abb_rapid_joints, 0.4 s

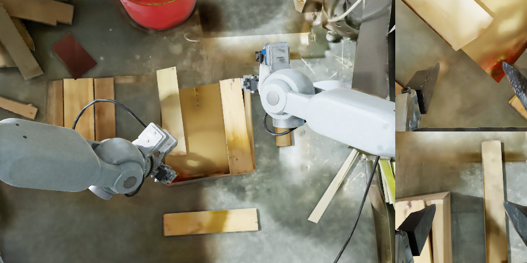R joints -10 52 -66 84 110 -15 47, 500 -166 98, 38 0 -92, 1 -100 0, 76. L joints -12 -58 107 -102 -101 14 -29, 319 84 93, 16 -20 -97, -72 -69 3, 69. Camera 132 12 1330, 20 -1 -98, -6 -100 0
T_ROB_R: MoveAbsJ [-10.4,52.3,-65.6,83.6,110.3,-14.8,46.9], vmax, fine, tool0;
T_ROB_R: g_MoveTo 75.7;
T_ROB_L: MoveAbsJ [-11.6,-58.1,107.4,-101.6,-101.1,14.3,-29.2], vmax, fine, tool0;
T_ROB_L: g_MoveTo 68.7;

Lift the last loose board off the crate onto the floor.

T_ROB_R: MoveAbsJ [-14.1,50.5,-65.8,94.2,107.8,-9.8,53.7], vmax, fine, tool0;
T_ROB_R: g_MoveTo 75.9;
T_ROB_L: MoveAbsJ [-10.5,-59.2,99.5,-95.9,-115.7,13.6,-35.6], vmax, fine, tool0;
